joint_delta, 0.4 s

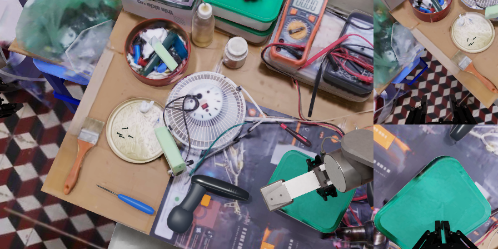R joints 84 42 -127 -100 2 19 48, 334 -191 69, 0 0 -100, 79 61 0, 5. L joints -15 108 65 -104 -59 -4 -28, 291 441 173, 38 -37 -85, -71 -71 0, 37. Camera 132 26 1097, 22 7 -97, 31 -95 0

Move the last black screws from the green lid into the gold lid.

R503501501499501500502495 L500500500500500500500501
